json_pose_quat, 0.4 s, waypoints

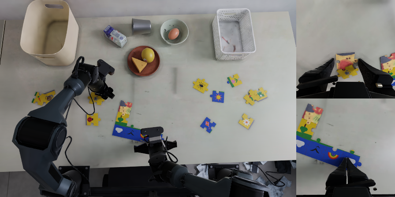R 156 -20 16, 38 6 -92, 10 -99 -2, 0. L 373 208 12, -1 1 -100, -61 -80 0, 73. Camera 156 7 834, 21 -1 -98, -1 -100 0
{"right": {"position": [0.156, -0.020, 0.016], "rotation": [0.018, -0.979, -0.049, -0.197], "gripper": 0.000}, "left": {"position": [0.373, 0.208, 0.012], "rotation": [0.003, -0.948, 0.319, 0.006], "gripper": 0.073}}

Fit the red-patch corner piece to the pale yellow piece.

{"right": {"position": [0.156, -0.022, 0.011], "rotation": [0.008, -0.980, -0.048, -0.193]}, "left": {"position": [0.372, 0.207, 0.010], "rotation": [-0.001, -0.948, 0.319, 0.001], "gripper": 0.064}}
